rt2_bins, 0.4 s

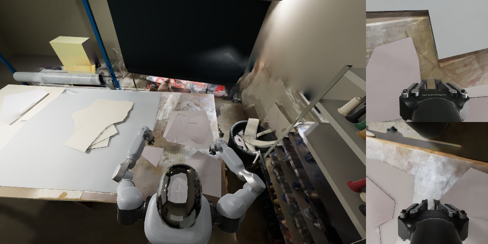R 586 -261 36, 28 8 -96, -92 -25 -29, 14. L 649 301 35, 28 -6 -96, 94 -18 29, 20. Camera -130 -2 1260, 66 1 -75, 6 -100 3

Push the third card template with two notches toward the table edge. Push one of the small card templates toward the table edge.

0 128 129 121 128 128 128 217 128 128 121 128 128 128 208
